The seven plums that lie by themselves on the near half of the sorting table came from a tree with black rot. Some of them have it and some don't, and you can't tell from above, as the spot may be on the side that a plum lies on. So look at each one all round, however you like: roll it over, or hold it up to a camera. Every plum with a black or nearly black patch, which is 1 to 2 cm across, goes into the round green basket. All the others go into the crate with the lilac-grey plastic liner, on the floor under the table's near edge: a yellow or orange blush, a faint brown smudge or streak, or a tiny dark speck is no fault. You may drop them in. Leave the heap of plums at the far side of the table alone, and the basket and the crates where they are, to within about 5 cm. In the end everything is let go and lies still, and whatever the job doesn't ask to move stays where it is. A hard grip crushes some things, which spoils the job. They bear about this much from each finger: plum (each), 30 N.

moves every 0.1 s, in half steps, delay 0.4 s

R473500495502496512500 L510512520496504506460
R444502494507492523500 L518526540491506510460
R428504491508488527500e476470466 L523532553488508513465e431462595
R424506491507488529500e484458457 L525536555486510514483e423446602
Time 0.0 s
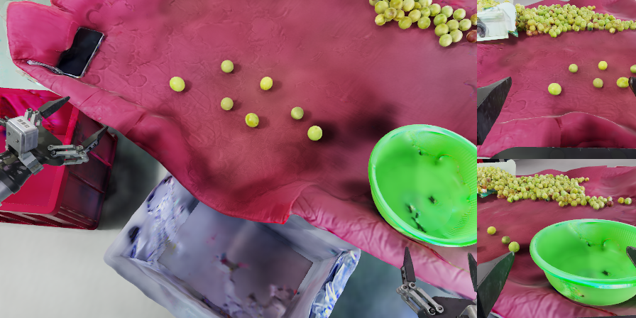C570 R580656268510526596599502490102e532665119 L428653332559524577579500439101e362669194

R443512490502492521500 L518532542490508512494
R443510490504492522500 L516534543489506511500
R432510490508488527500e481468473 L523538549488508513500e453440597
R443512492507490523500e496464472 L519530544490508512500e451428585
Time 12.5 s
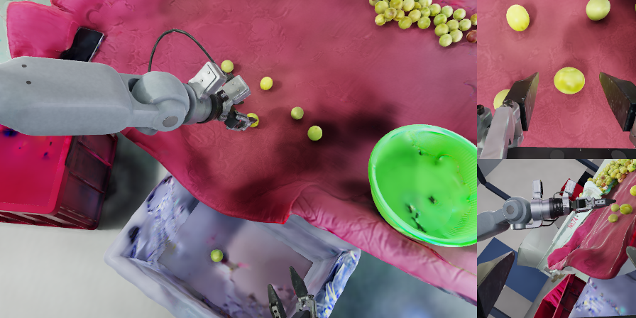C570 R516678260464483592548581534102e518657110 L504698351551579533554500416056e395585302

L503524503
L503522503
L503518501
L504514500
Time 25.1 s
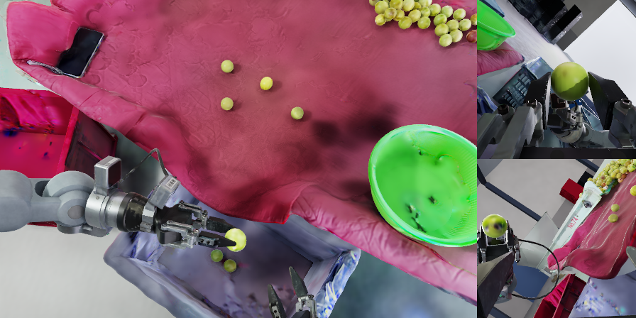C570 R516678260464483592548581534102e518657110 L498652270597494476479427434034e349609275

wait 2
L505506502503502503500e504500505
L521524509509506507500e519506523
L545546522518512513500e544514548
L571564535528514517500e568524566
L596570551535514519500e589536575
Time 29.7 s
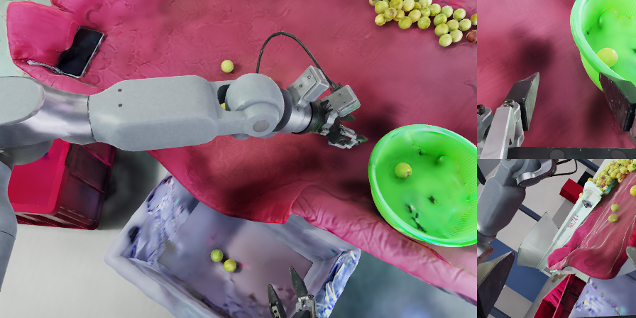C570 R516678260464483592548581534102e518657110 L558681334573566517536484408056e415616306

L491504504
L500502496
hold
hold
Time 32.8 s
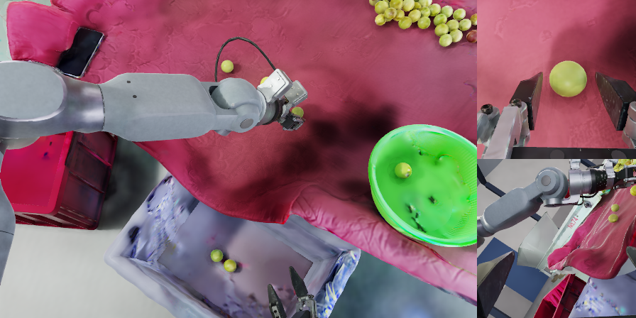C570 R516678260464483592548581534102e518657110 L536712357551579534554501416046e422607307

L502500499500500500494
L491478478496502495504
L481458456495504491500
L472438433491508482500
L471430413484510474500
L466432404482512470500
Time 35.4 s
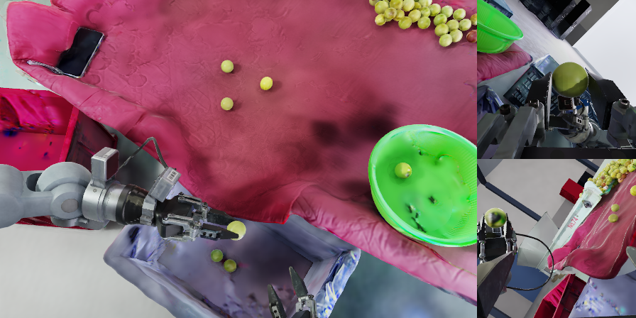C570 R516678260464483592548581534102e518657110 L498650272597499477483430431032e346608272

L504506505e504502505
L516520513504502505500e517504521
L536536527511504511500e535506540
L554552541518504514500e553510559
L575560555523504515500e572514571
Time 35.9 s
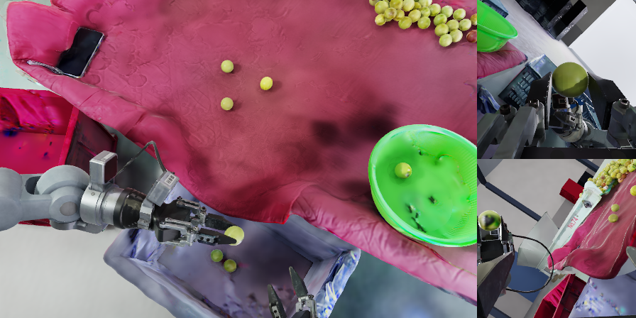C570 R516678260464483592548581534102e518657110 L498649271597498476482429432032e347608273

L594562562523504517500e592520578
L616554569527504515500e608524581
L636542570528502513500e623528575
L652530568527500509500e636532566
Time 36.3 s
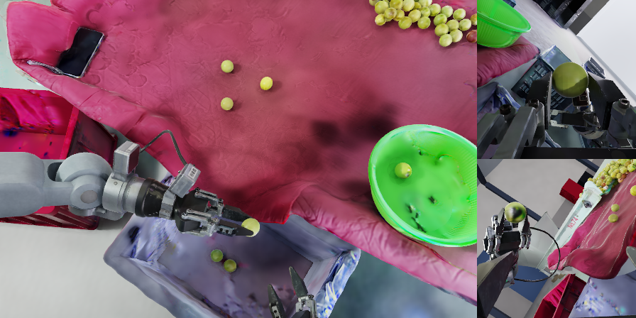C570 R516678260464483592548581534102e518657110 L506658276596508473485434426032e355610282

L665514557526498505500e645534554
L673500550525496503500e648536540
L672484535522494500500e646536524
L665474523516492498500e638534509
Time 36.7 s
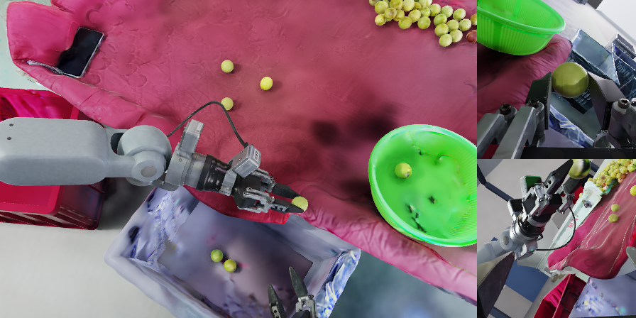C570 R516678260464483592548581534102e518657110 L532668288594523473489448416032e378615297

L650470511511492496500e628530498
L630470504507490497500e612524490
L603474501506492498500e589520487
L576478497503494497500e566514488
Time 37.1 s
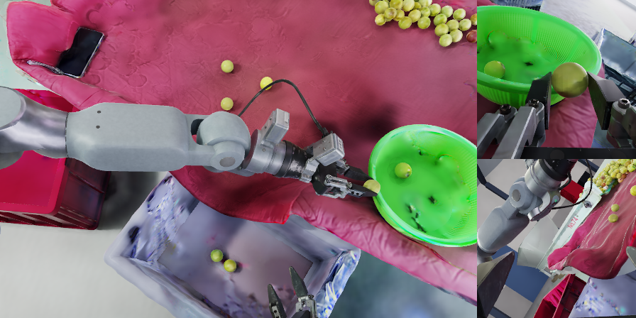C570 R516678260464483592548581534102e518657110 L567668295594529480492462408032e408622305

L542488503e538508492
L515496505e514504497
L503500507
L501500504
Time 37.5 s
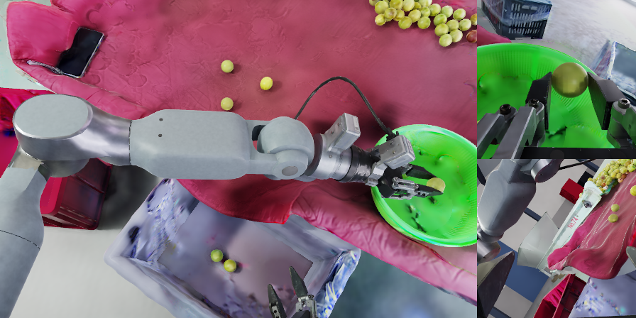C570 R516678260464483592548581534102e518657110 L590663294595528485495467406032e428626303

hold
hold
hold
hold
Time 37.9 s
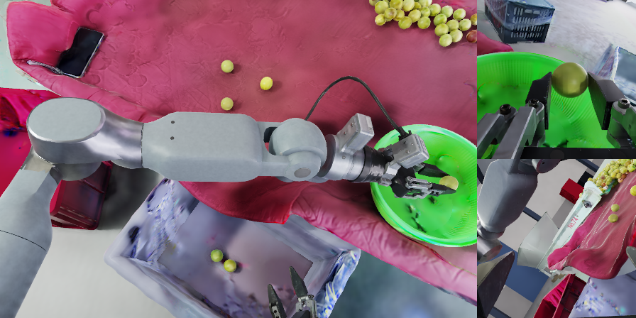C570 R516678260464483592548581534102e518657110 L595662295595528487497467406032e433627302

hold
L500498500500500500526
L500494500500500500526
L483452494500500500519
L466412485500500500506
L478426487
L494472485
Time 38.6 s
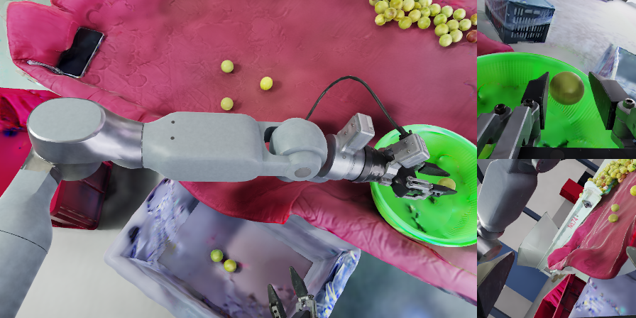C570 R516678260464483592548581534102e518657110 L595661295595528488497467405044e433627303

L498504494
L499504498
L499504498
L499504498
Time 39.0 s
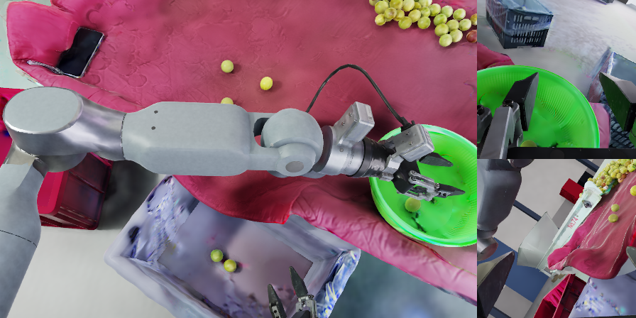C570 R516678260464483592548581534102e518657110 L591650294595527488497468405056e428622304

hold
hold
hold
hold
L483534539504494509500e491492504
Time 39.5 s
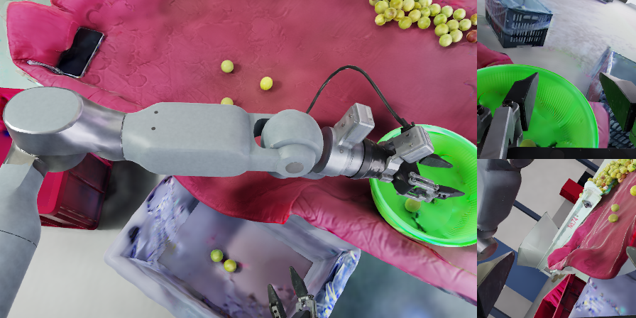C570 R516678260464483592548581534102e518657110 L591650293595528488497468405056e427622304

L429614640510480532500e463472510
L340690771518462559500e430450514
L376628708516470541500e450464508
L322618730515464544500e442458505
L232636767515456561500e429444504
L282592724512462543500e441462501
L310548664508470531500e454470498
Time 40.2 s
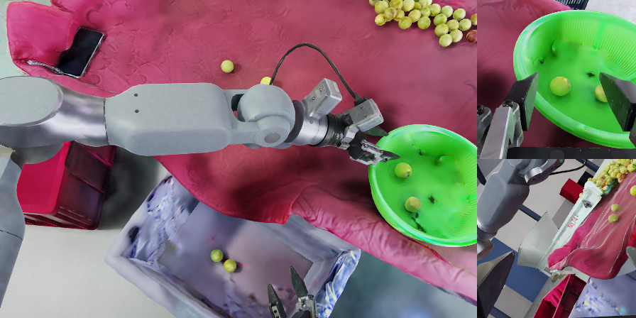C570 R516678260464483592548581534102e518657110 L572675324586552504519477405056e420617306

L351534604504480526500e470474499
L391516584504482516500e473484497
L478498521
L509494496
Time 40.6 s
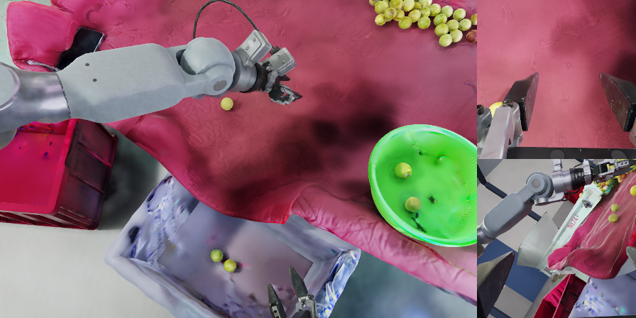C570 R516678260464483592548581534102e518657110 L532696366563573528546493412056e408610306

L503494501
L503494501
L503494501
L503496501
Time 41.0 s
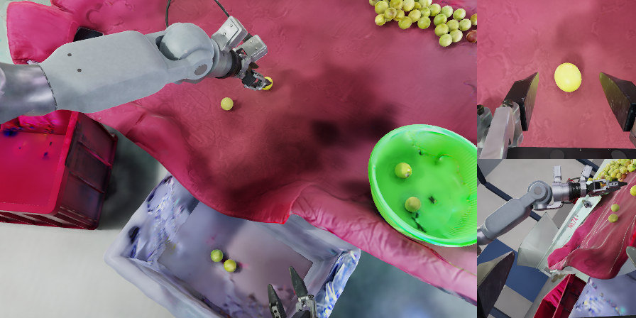C570 R516678260464483592548581534102e518657110 L514700378551579533554500416056e405607306

hold
hold
hold
L503510501
L505520502
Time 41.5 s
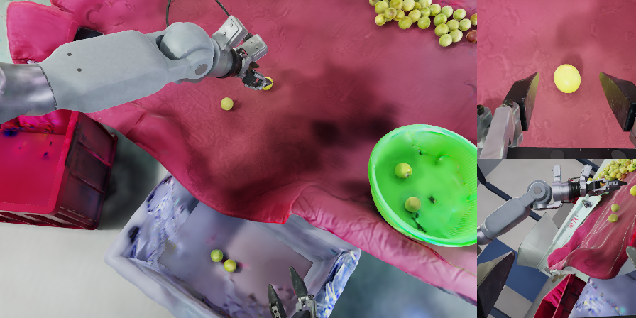C570 R516678260464483592548581534102e518657110 L514700378551579533554500416056e405606306

L505528502
L503530503e520498501
L501530504e522496502
L500528504
L500524506
L501526502
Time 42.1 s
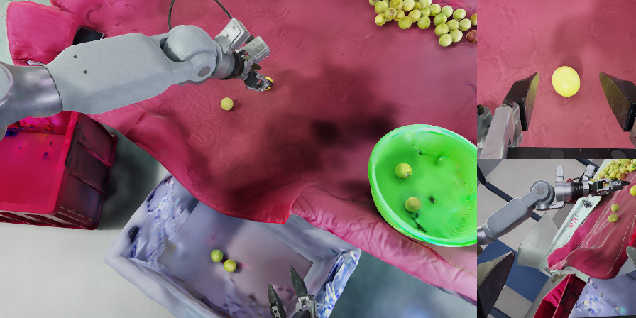C570 R516678260464483592548581534102e518657110 L515703378552579533554499416056e407608306

L501524502
L501520502501500502491
L501520502501500502491e515498501
L501520502500500500494e515496501
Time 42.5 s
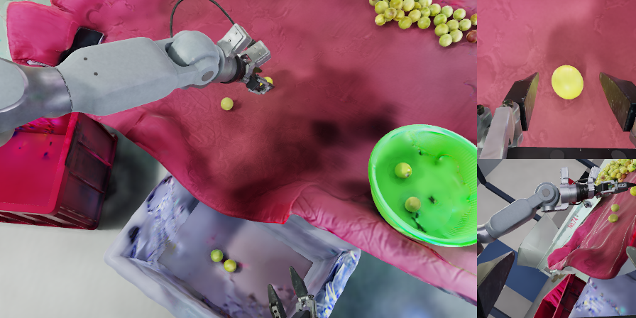C570 R516678260464483592548581534102e518657110 L516707379552579533554500416056e410608307

L497516503
L496506506503500501477
L499502503503500501477
L500502500501500502483
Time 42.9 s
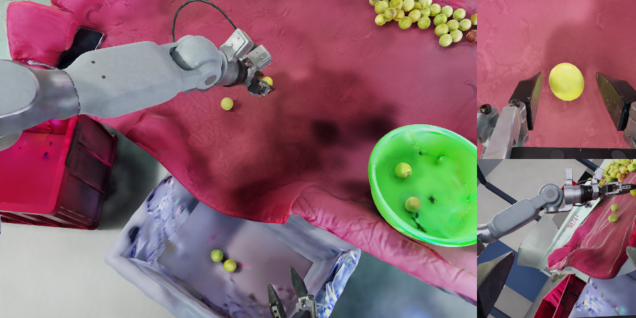C570 R516678260464483592548581534102e518657110 L517711379552579533554500416050e412609307

L500502500500500500495
L498502501500500500495
L496502501500500500495
L498502501500500500505
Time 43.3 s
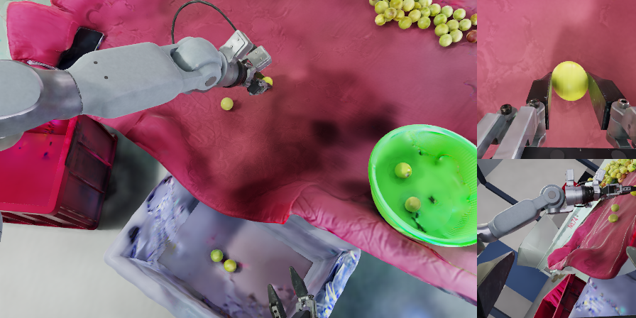C570 R516678260464483592548581534102e518657110 L517712380551579534554500416031e413609307

L494482479499502498500
L489462455499502496500
L490442429493506488500
L497434407488510479500
L492434400487512477500
L493436398487512477500
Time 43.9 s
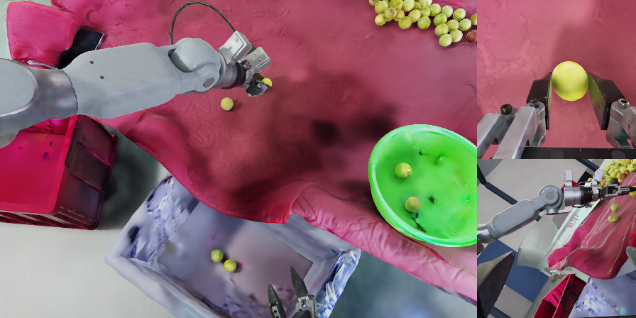C570 R516678260464483592548581534102e518657110 L515710377552579533554500416031e410608306

L493436398487512477500
L493434398487512477500
L491434398487512477500
L491434398487512477500
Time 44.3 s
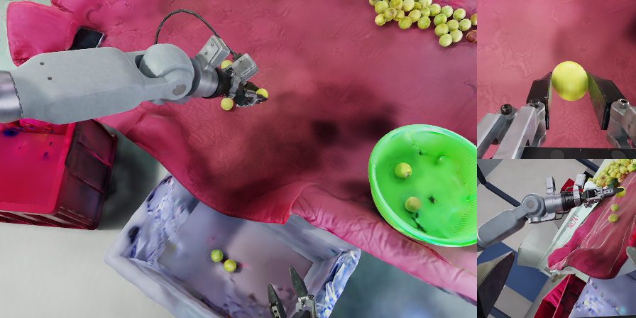C570 R516678260464483592548581534102e518657110 L512698361563573524549487414031e393602303

L488438402487510477500
L489436399487510477500
L489436399487512477500
L489436399487512477500
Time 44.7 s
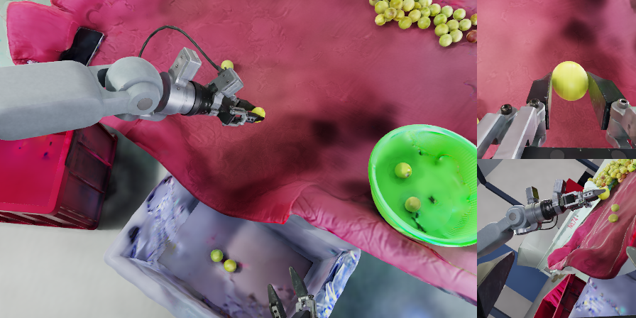C570 R516678260464483592548581534102e518657110 L509685342576564513539471412031e377600297

L486438402487510477500
L486436401487510477500
L486436402487510477500
L488436402487512477500
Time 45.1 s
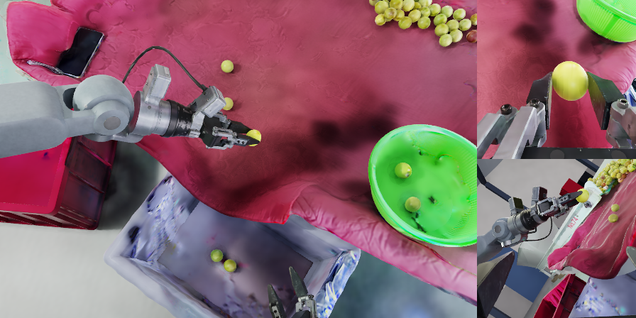C570 R516678260464483592548581534102e518657110 L506673322586552502527458414031e363601289

L486438401488512479500
L486440401488510479500
L486440401487510477500
L485442399485510478500
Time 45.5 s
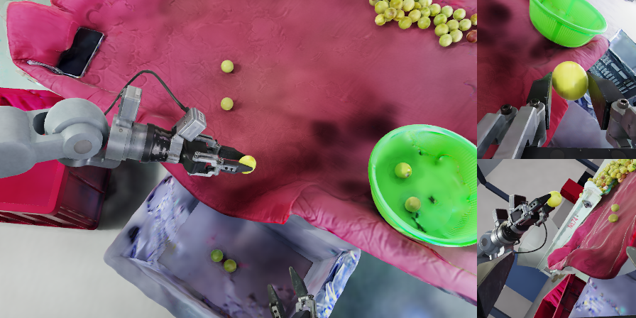C570 R516678260464483592548581534102e518657110 L503661303593537491514446417031e353602280

L483448406486510480500
L485450409488510481500
L491472448494506489500
L498492479
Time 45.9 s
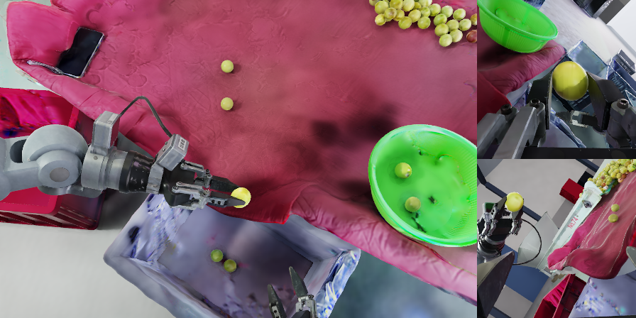C570 R516678260464483592548581534102e518657110 L500648284596521482499438421031e345604271

hold
hold
hold
hold
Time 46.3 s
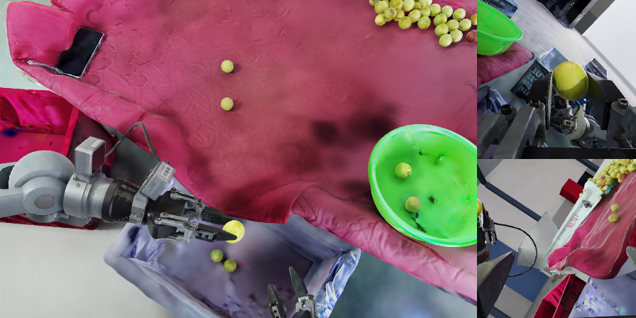C570 R516678260464483592548581534102e518657110 L498640271597509477488434426031e341605265

L499500498523502493500
L499500498549504488500
L499500498561506485526
L499498498568506483526
L500496500539504489520
L501496502507500497506
hold
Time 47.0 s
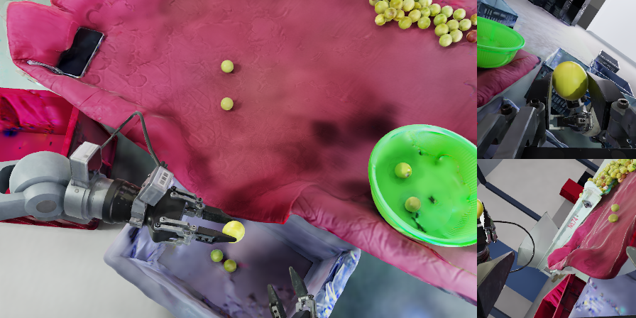C570 R516678260464483592548581534102e518657110 L498640271597509477483455412034e341605265

hold
hold
hold
hold
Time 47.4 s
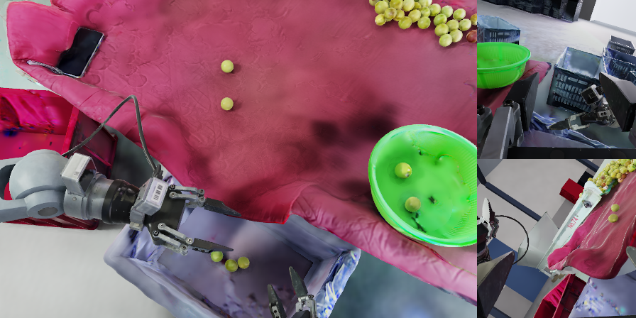C570 R516678260464483592548581534102e518657110 L498640271597509476479477405056e341605265

hold
L502512516500498504500e505500507
L510548560498488516500e516498524
L518594621497478531500e533494547
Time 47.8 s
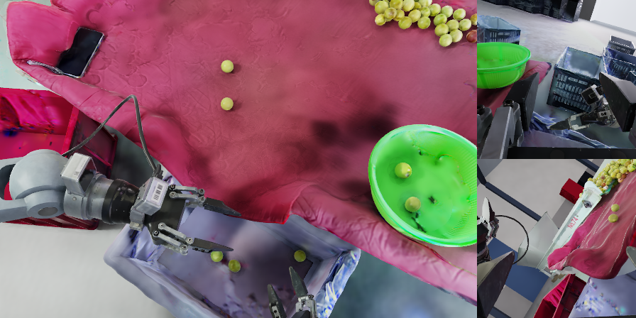C570 R516678260464483592548581534102e518657110 L498640271597509477479477405056e341605265

L516630671497468544500e549492567
L507650709500460551500e563490576
L489656725502458557500e575490578
L472650729506458560500e583490578
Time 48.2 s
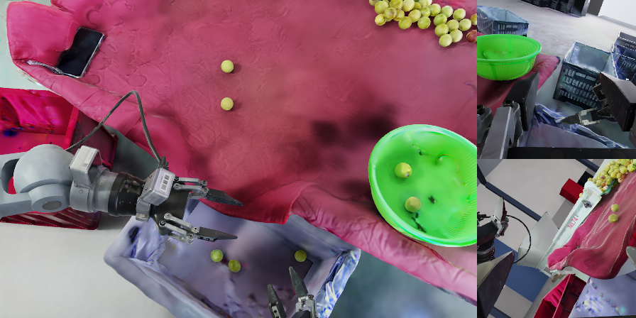C570 R516678260464483592548581534102e518657110 L499647279597516482486474404056e344605269

L460624721509460558500e587488572
L453596698511464551500e586488562
L451564664512468543500e574490549
L457542623511476534500e558492534
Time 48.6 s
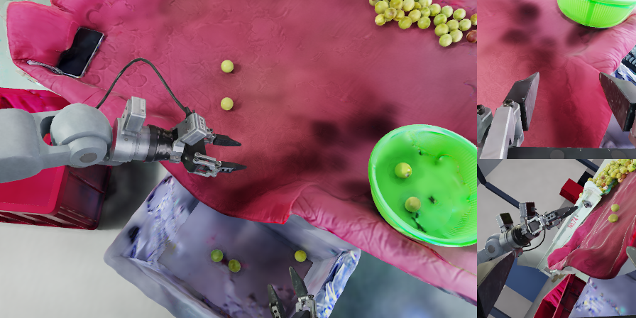C570 R516678260464483592548581534102e518657110 L499678320585552508523476406056e357603284

L474520572506488521500e538496520
L488506530501494508500e515498507
L495500510
hold
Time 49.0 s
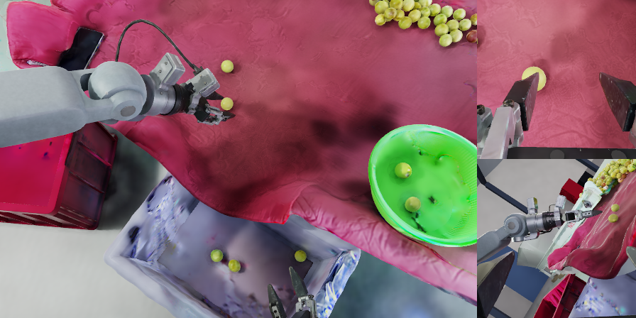C570 R516678260464483592548581534102e518657110 L492695353560575528549494413056e372601295

hold
hold
L501510502
L503520503
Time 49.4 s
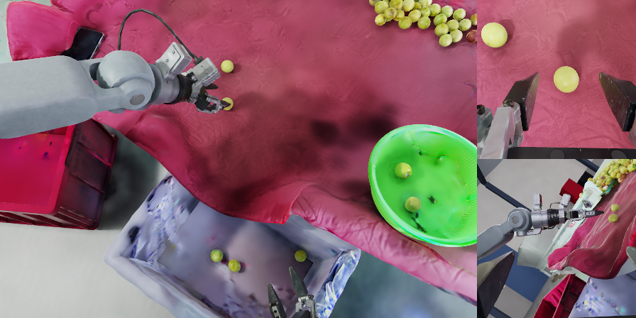C570 R516678260464483592548581534102e518657110 L488698362551579533554500416056e377601297

L505526502
L503528503
L501528504e518496508
L501530502e518494508
L501526504
L501522504
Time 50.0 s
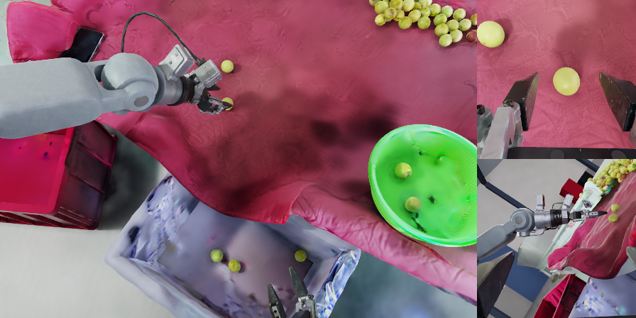C570 R516678260464483592548581534102e518657110 L489700363551579533555500416056e378602298

L500520500
L500518500500502500490
L503518501500502500490
L500518500500500500492
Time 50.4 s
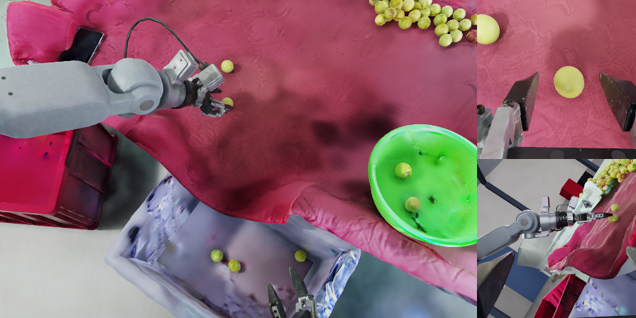C570 R516678260464483592548581534102e518657110 L490705364551579534555500416056e381602300

L500516500
L498508501501500502477
L498502501501500502477
L499502498500500500484
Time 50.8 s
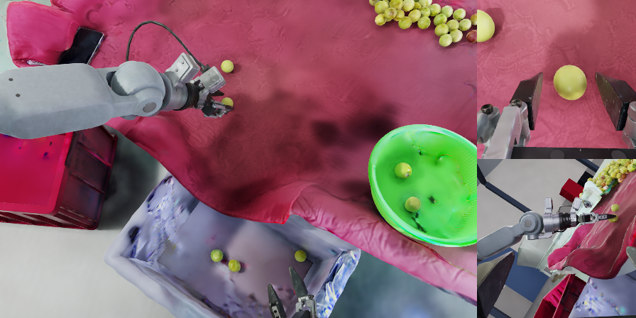C570 R516678260464483592548581534102e518657110 L491708364552579533554500416048e383603300

L499500498500500500494
L499500498500500500494
L499502498500500500494
L499502498500500500504
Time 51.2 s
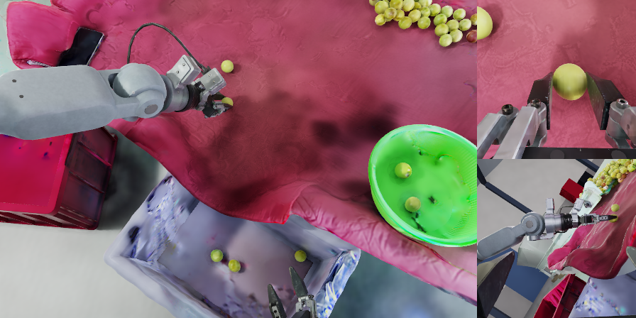C570 R516678260464483592548581534102e518657110 L491710364551579534554500416030e383604300

L497480475499502496500
L494458451497504493500
L497440424492508479500
L500432406489510470500
L496432401487512466500
L500430399487514466500
L497434403488512468500
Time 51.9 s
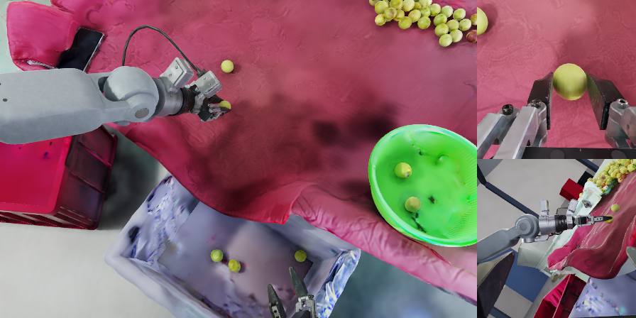C570 R516678260464483592548581534102e518657110 L490704357556577531553496415030e377603297

L498432400489510466500
L498434398487510466500
L495438397488512468500
L495438397488512468500
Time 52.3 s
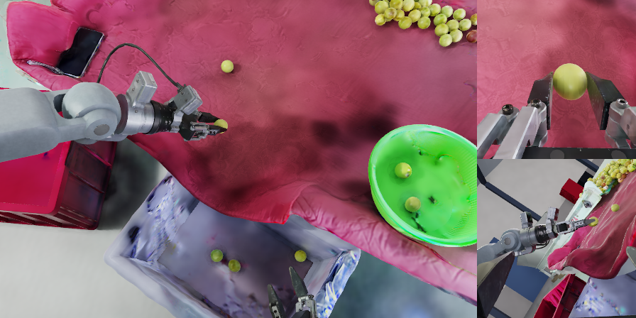C570 R516678260464483592548581534102e518657110 L488691338574564519543477413030e360602286

L493440398488512468500
L493442398487512466500
L493442398485512467500
L491444398486512469500
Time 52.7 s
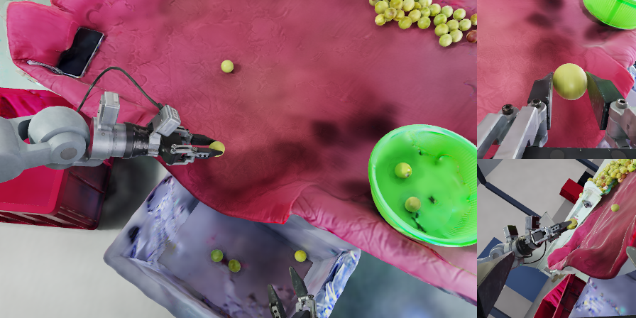C570 R516678260464483592548581534102e518657110 L487677318589545509528461413030e348604274

L491442398486512469500
L491442398486512469500
L493442398485512467500
L493446404486510469500
